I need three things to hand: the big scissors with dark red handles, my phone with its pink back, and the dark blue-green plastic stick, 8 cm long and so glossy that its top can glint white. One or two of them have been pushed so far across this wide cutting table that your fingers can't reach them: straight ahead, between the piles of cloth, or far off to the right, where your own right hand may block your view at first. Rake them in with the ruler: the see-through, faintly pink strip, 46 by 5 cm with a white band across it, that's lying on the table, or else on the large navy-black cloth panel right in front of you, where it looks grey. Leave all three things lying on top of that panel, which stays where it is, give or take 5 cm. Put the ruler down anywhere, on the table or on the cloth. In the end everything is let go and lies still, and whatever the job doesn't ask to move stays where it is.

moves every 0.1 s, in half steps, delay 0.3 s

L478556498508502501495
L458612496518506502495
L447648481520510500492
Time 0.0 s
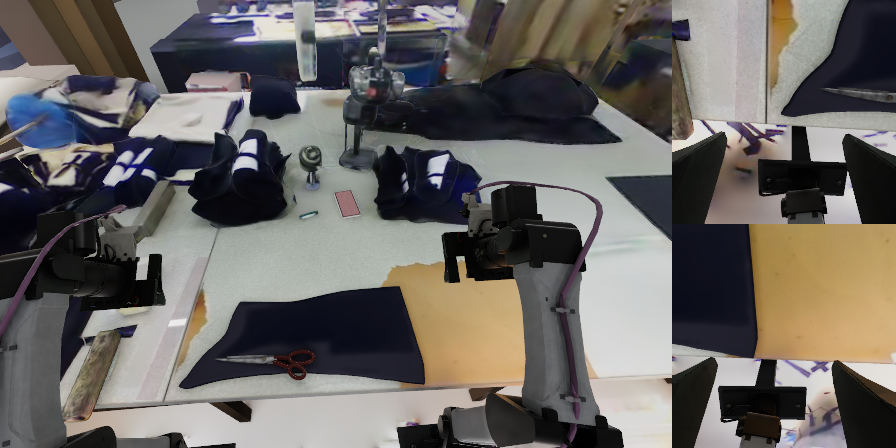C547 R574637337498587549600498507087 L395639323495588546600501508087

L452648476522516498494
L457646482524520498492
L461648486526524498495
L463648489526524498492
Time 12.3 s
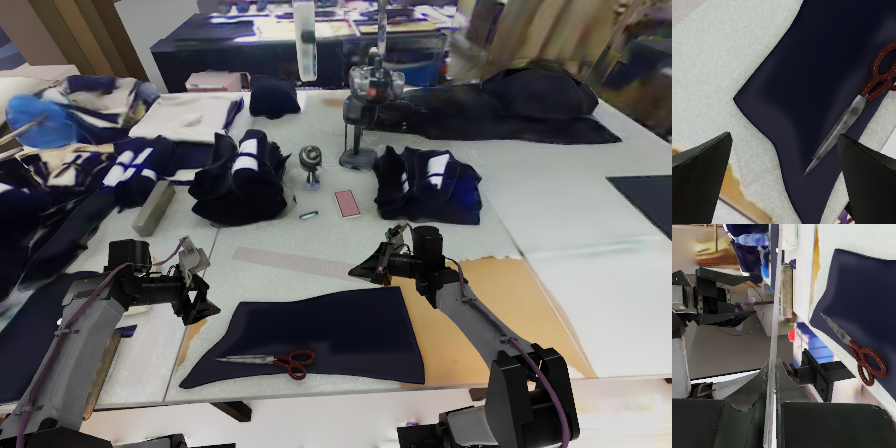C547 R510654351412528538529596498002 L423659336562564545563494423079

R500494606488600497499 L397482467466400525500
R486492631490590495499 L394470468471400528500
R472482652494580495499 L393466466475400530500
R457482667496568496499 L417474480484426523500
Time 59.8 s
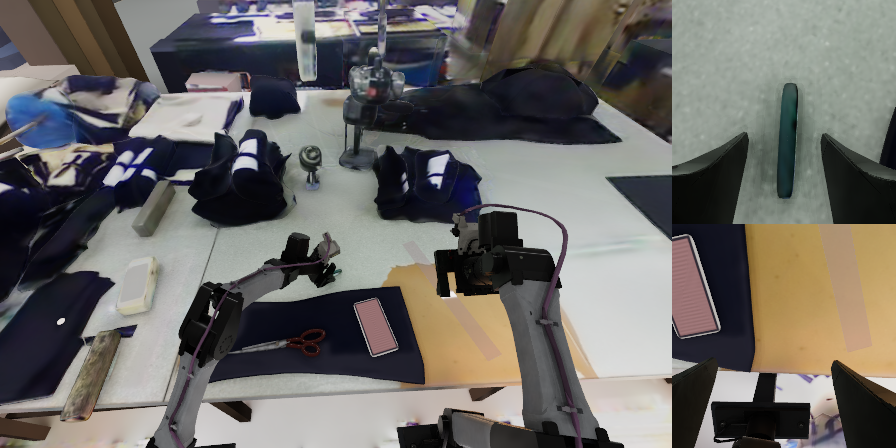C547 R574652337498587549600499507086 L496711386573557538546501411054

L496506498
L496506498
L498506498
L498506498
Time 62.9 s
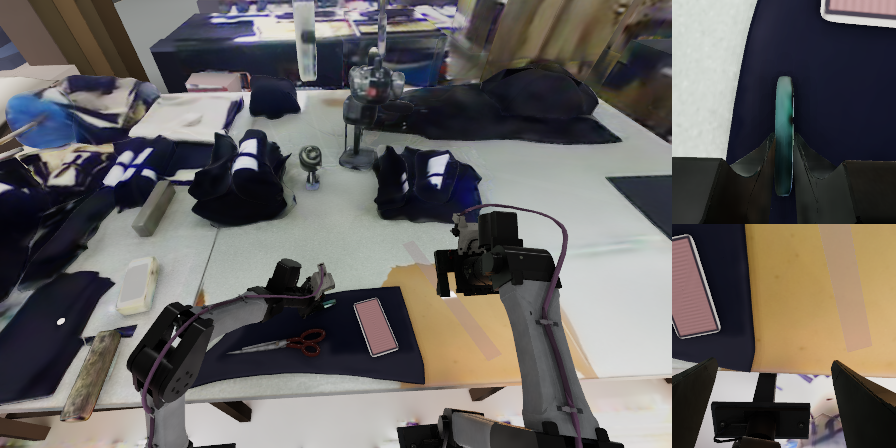C547 R574652337498587549600499507086 L490708355574562528535501406012

L523498490499510492490
L523498490499510492490
L523498490499508492490
L523498490499508492490
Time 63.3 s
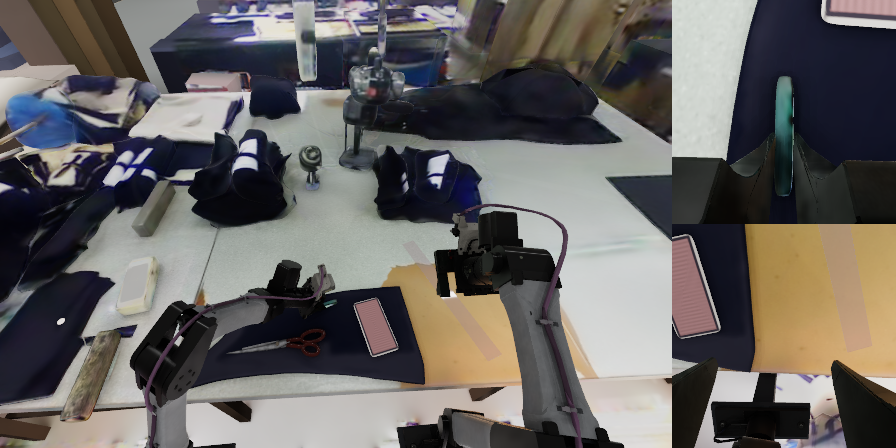C547 R574652337498587549600499507086 L491709355575560528534502406012

L521496490499508494490
L517496489498506496490
L515496491498506496490
L513496491498504496490
L511496493
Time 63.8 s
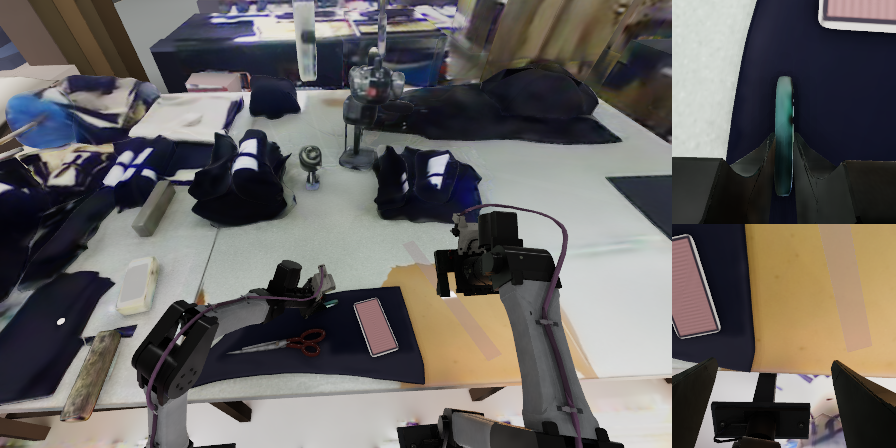C547 R574652337498587549600499507086 L492709355576559527533502406012

L509496495
L504498498
L498498504
L495498506
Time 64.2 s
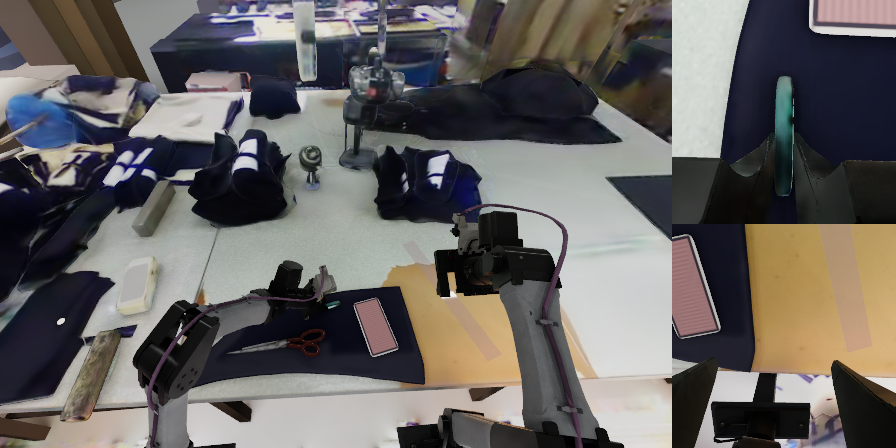C547 R574652337498587549600499507086 L494709354578558525530501405012

L495498506
L495498506
L495498506
L495498506
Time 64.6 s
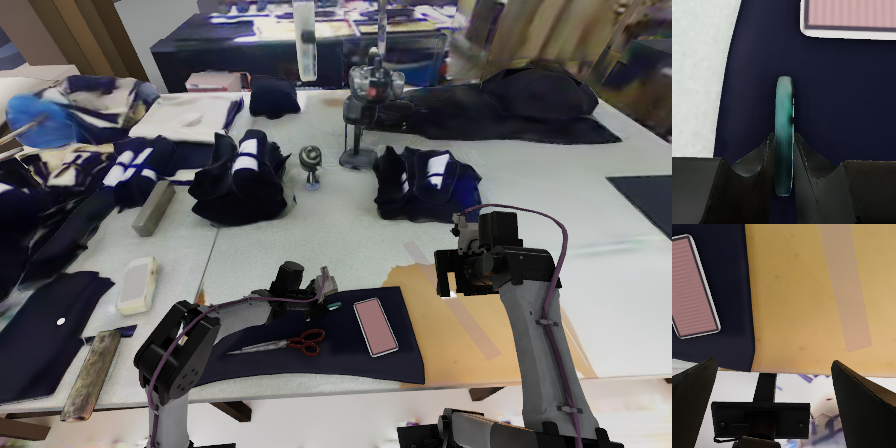C547 R574652337498587549600499507086 L495709353578557524529500404012

L495498506
L495498506
L495498506
L495498506
L495498506
L497498506
L498498504502500502528
L498498504502500500528
L498498504502500500522
hold
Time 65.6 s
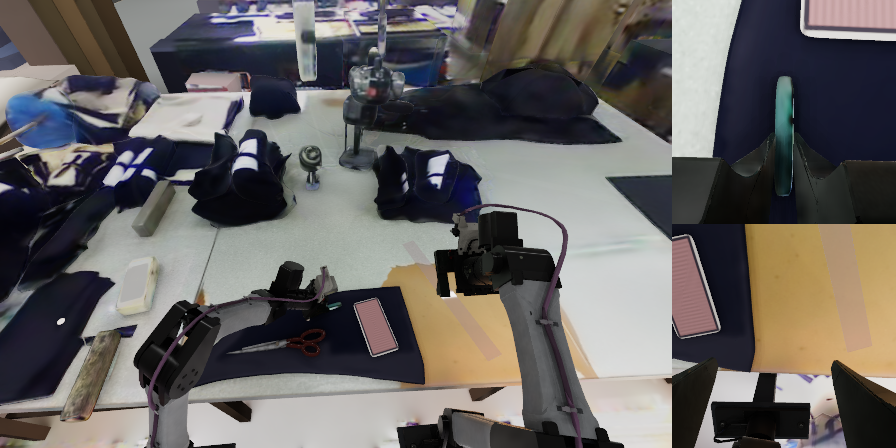C547 R574652337498587549600499507086 L495709353578557524530499405015

hold
hold
hold
L500482500
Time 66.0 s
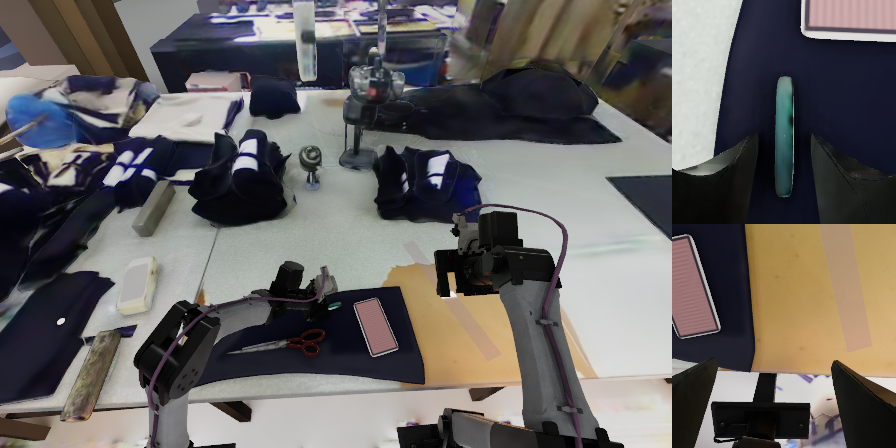C547 R574652337498587549600499507086 L495709353578557524530500405039

L500464500
L500420502
L502378504
L458364498504480498500
L416358494506462499500
L377370483502448502500
L356400473491438505500
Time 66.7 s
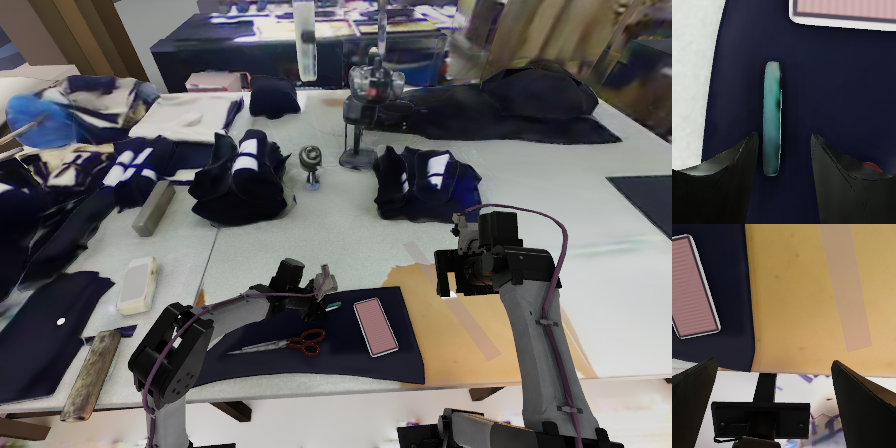C547 R574652337498587549600499507086 L492705350575563520531494405039

L352420469487436509500
L352424467487436509500
L354422469489436509500
L354420469491436507500
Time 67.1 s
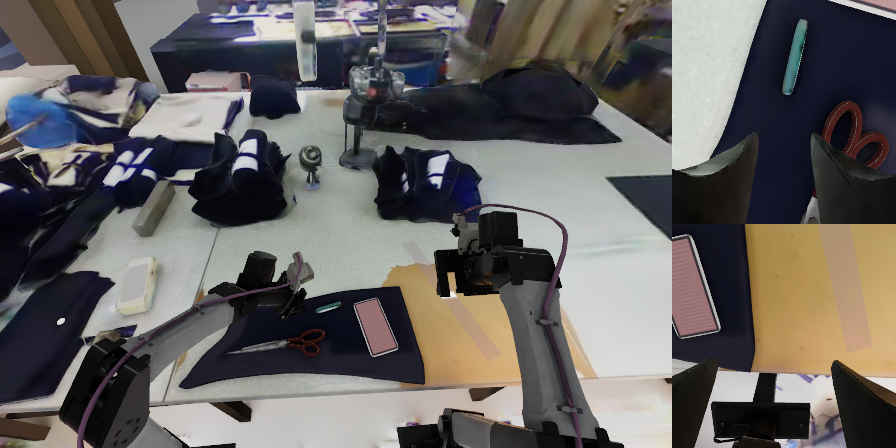C547 R574652337498587549600499507086 L473688346565567536553494415039

L354422467493436509500
L356418469495436510500
L358408475497436510500
L357398479501436510500
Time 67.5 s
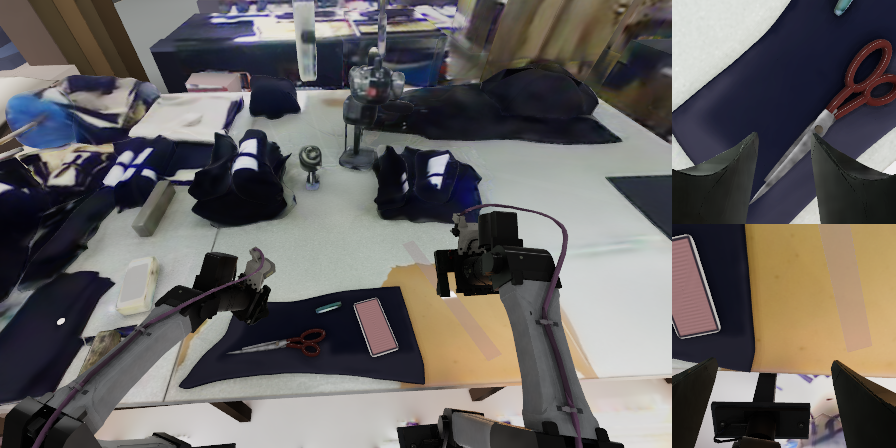C547 R574652337498587549600499507086 L447679338544578544578490438039

L357400477503438512500
L358404473501440514500
L356406469501440514500
L354410469499440516500
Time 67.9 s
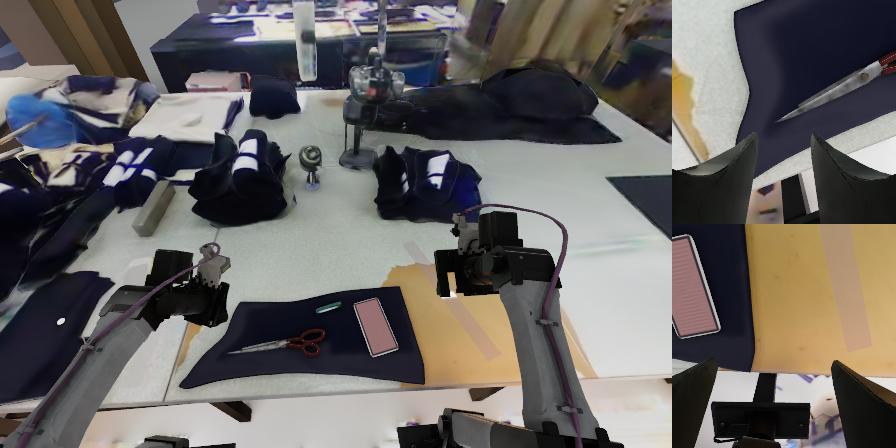C547 R574652337498587549600499507086 L423670330522586546595492469039

L403438483501460512500
L452464498505480509500
L488480501506494503500
L496480502506496503500
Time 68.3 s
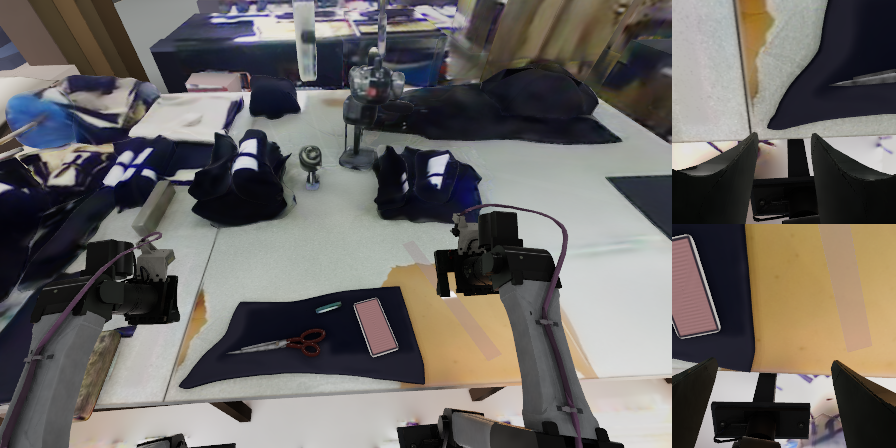C547 R574652337498587549600499507086 L402659323502589545600498499039

L496480502506496501500
L496480502506496501500
L498484502506496501500
L500490500
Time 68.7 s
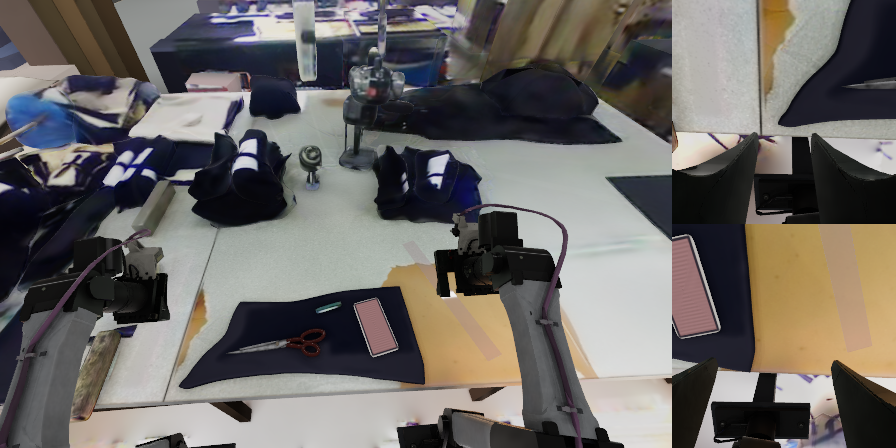C547 R574652337498587549600499507086 L396657323497590544600501506039

L500492500
L500492500
L500494498
hold
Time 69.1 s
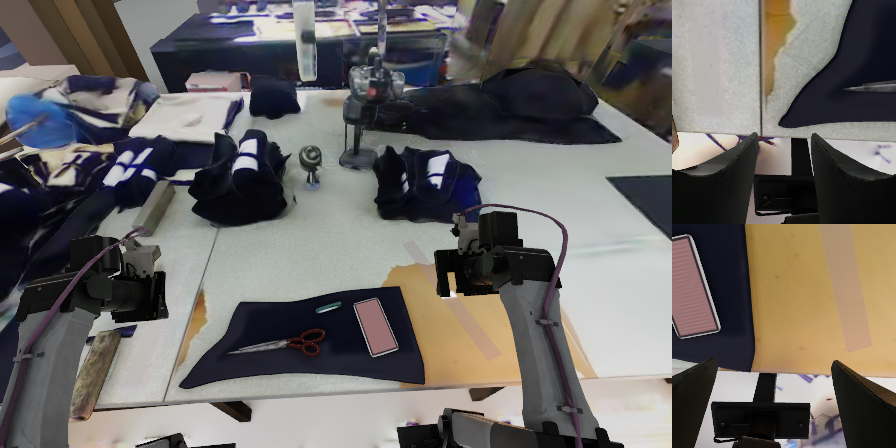C547 R574652337498587549600499507086 L396655323496589545600501507039

hold
hold
hold
hold
hold
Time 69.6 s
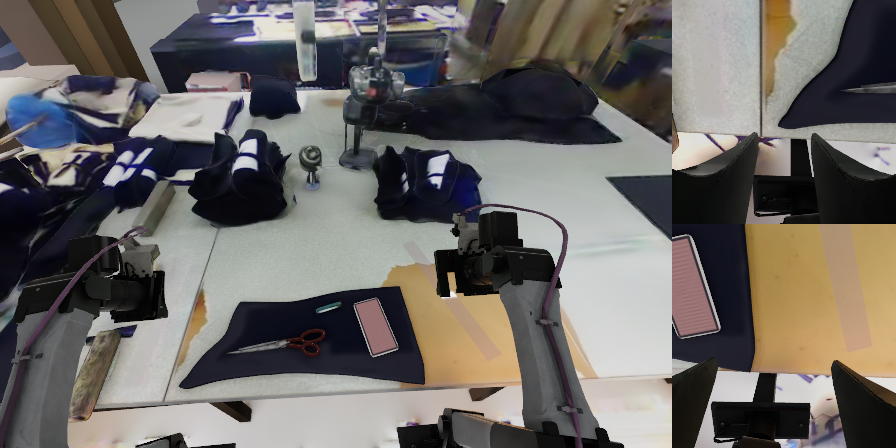C547 R574652337498587549600499507086 L396654323496589546600501508039

hold
hold
hold
hold
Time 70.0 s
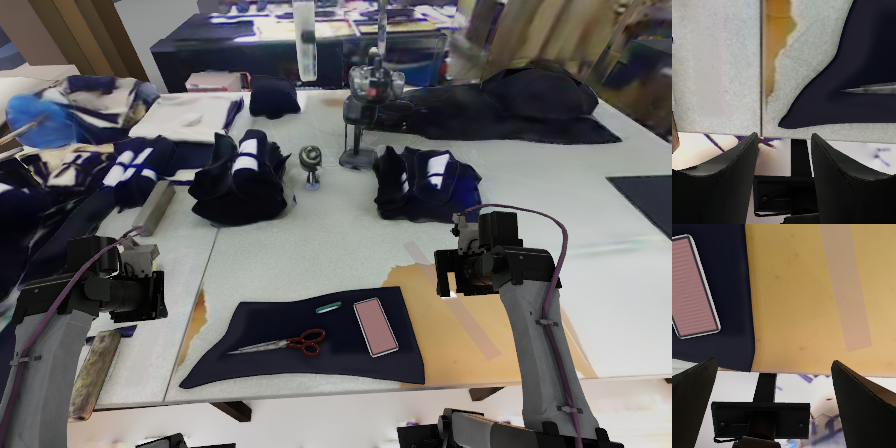C547 R574652337498587549600499507086 L396654323496588547600501508039

hold
hold
hold
hold
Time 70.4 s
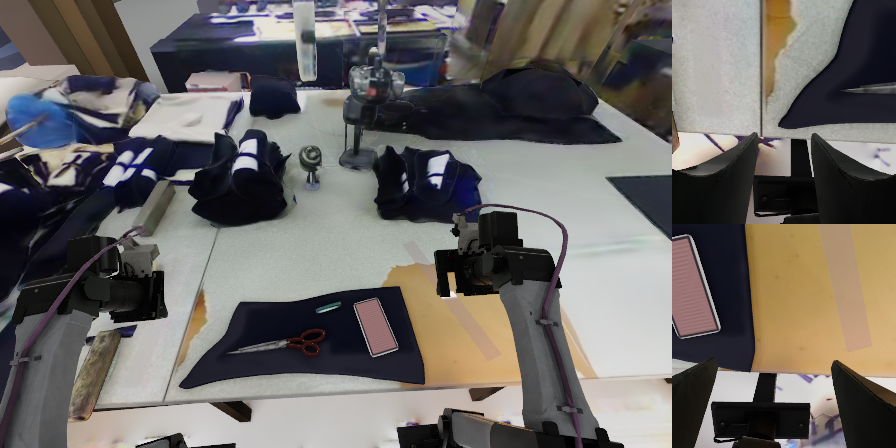C547 R574652337498587549600499507086 L396654323496588547600501508039

hold
hold
hold
hold
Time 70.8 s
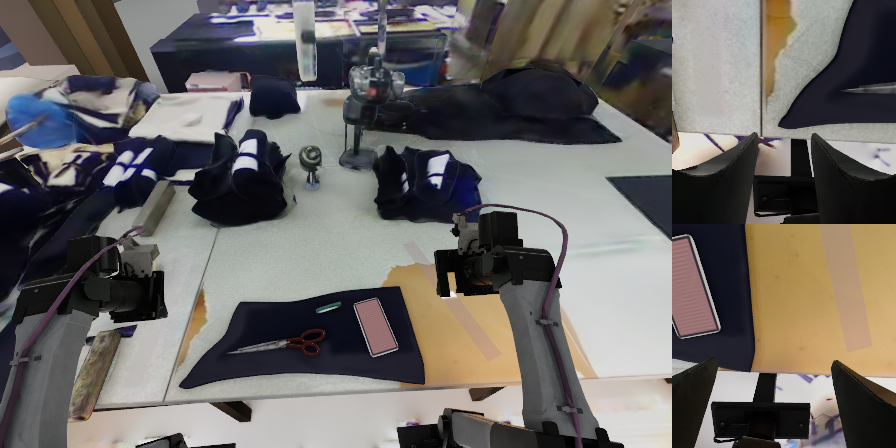C547 R574652337498587549600499507086 L396654323496588547600501508039

done
